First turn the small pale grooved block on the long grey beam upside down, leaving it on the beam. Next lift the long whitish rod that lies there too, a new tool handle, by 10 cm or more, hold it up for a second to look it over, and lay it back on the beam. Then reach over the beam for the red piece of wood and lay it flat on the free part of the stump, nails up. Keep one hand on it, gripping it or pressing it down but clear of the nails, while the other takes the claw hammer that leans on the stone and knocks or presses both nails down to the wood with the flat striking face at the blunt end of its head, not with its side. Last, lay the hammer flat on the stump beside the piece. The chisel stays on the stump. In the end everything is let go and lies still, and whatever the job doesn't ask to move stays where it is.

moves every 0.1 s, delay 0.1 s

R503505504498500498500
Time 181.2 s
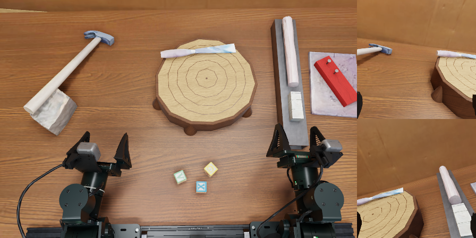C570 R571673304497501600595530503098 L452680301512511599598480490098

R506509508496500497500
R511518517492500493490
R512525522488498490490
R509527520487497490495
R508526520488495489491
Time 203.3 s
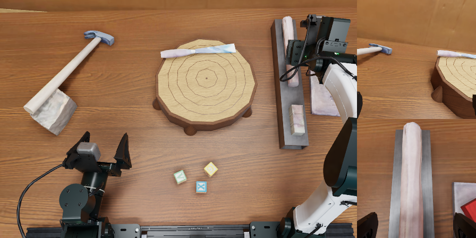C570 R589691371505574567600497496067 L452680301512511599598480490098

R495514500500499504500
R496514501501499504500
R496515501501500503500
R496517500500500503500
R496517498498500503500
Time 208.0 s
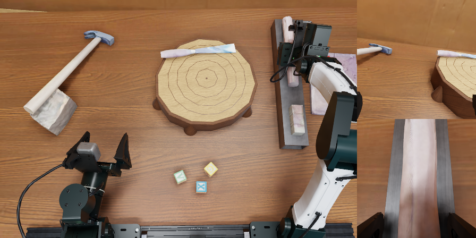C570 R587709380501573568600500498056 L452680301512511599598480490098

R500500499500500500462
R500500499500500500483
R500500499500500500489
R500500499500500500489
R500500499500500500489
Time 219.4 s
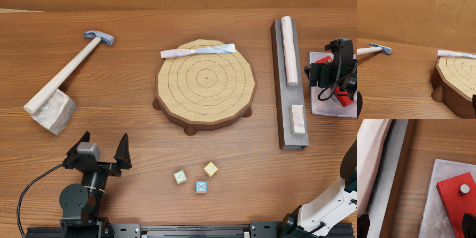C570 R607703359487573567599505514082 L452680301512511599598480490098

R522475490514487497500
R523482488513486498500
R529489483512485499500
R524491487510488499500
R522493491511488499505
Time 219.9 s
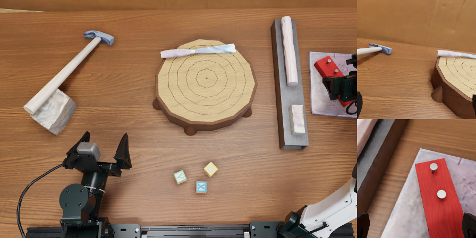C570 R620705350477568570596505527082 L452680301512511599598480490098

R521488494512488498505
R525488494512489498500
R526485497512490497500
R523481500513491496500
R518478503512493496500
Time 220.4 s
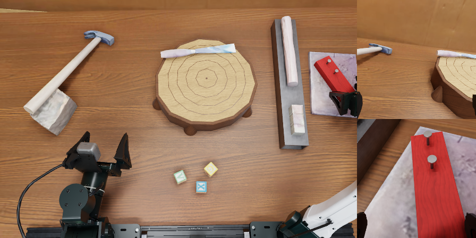C570 R625709345469565569593507535087 L452680301512511599598480490098

R517478504511494496500
R516479504510495497500
R518480504510496497500
R518481503509496497500
R518481503509496497500
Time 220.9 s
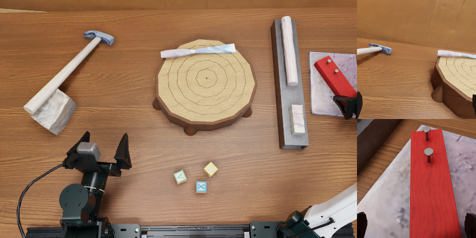C570 R627710343465562570591506541087 L452680301512511599598480490098

R518481503509497496500
R517480505509497496500
R515479506509498496500
R513478507508499496500
R512478507508499497500
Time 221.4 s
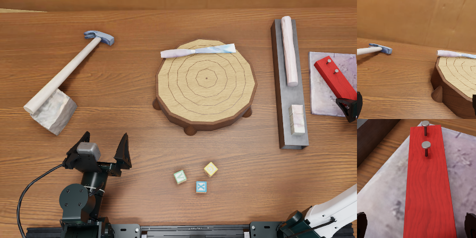C570 R629711342463561570590506543087 L452680301512511599598480490098

R512478507508499497500
R512478507508499497500
R510482505506500498500
R506488503504500498500
R503491502
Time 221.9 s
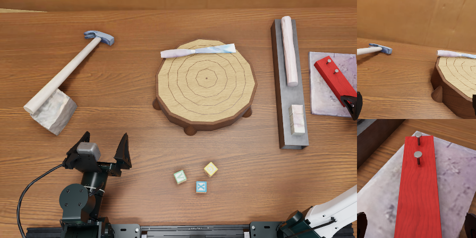C570 R632708343463558573590502544087 L452680301512511599598480490098

R502493502
R502494501
R502495501
R501495501
R501496501
R501496500
R501496500
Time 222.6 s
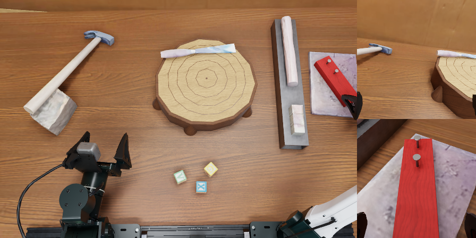C570 R632707343463558573590501544087 L452680301512511599598480490098

R501496500
R501497500
hold
hold
hold
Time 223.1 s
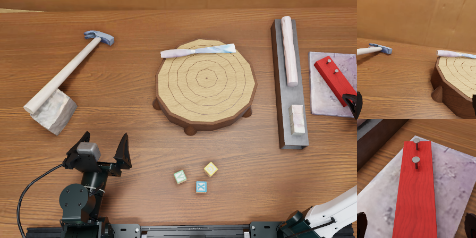C570 R632706343464557573590500544087 L452680301512511599598480490098

R498507503
R496514506
R491527511
R484542512496501504500
R478552509493502508500
R475561504489502511500
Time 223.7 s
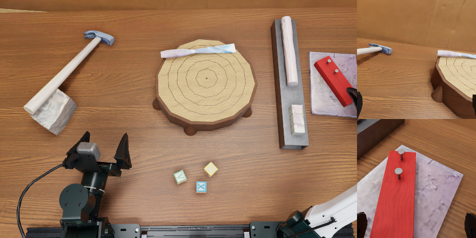C570 R634706350469553579589488543087 L452680301512511599598480490098

R479552498489502511500
R484541495490502508500
R486533493491501507500
R486532493492501507500
R486532493492501507500
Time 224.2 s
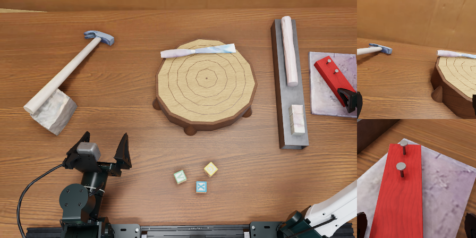C570 R633711351468554578590492543087 L452680301512511599598480490098

R485532493492501507495
R488527494493500505495
R493517497496500503500
R498506499
hold
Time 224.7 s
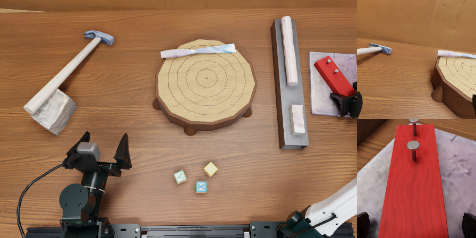C570 R629718349466557574591500542083 L452680301512511599598480490098

hold
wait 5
R500500500500500500494
R500500500500500500494
hold
hold
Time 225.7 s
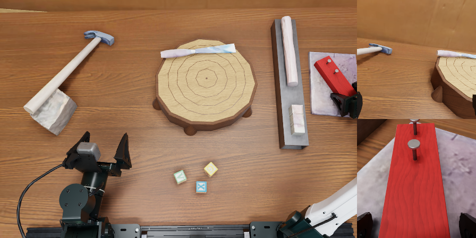C570 R629719349466557574591500542077 L452680301512511599598480490098

hold
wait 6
R500500500500500500460
R500500500500500500460
R500500500500500500475
R500500500500500500481
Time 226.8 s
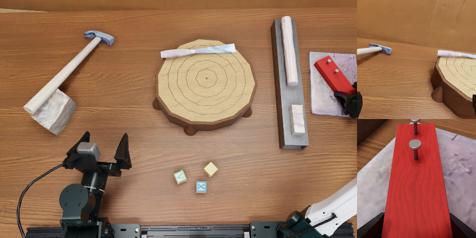C570 R629719349465557574591500542050 L452680301512511599598480490098

R500500500500500500481
R500500500500500500481
R500493500
R500486500
R500466500
R501446501
R504428504503500496490
R510412511507500493490
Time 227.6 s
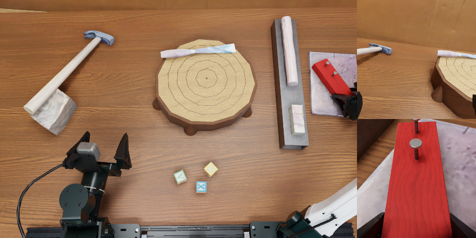C570 R626717346461561569590510541050 L452680301512511599598480490098

R512420515511499491490
R511430515512499491490
R506444510509499494490
R504454507508499495490
R505456509509499494490
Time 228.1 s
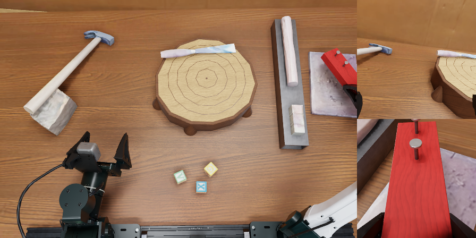C570 R628703347463562569591509541050 L452680301512511599598480490098

R505457509509499494490
R505458509509499494490
R505459509509499494490
R505459509510499494490
R504463507509499495490
